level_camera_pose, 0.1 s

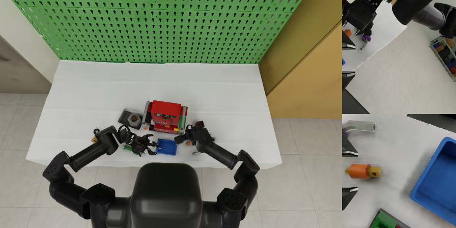R 164 1184 337, 3 100 1, -37 0 93, 43. L -63 1010 229, 82 51 -27, -50 40 -77, 33. Camera 1249, 2 91 42, 100 -2 0
R541796334503600501463500593043 L484753307582551473450540423033

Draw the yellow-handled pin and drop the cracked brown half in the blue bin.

R541794335503600501463500593043 L484753307582551473450540423034
